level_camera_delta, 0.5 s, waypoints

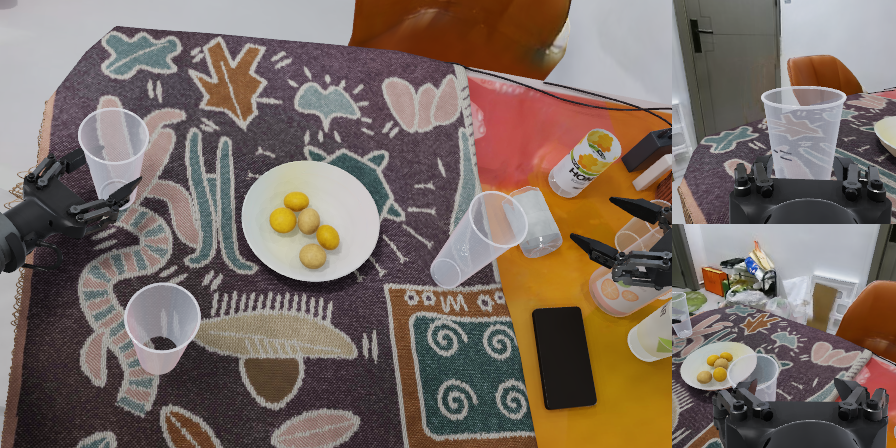R 487 634 399, -58 50 64, 74 -1 67, 88. L -84 794 483, 57 23 79, 81 0 -59, 66. Camera 865, 22 85 47, 97 -25 0

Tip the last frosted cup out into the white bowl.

R500500500500500500501 L500501501499500500523
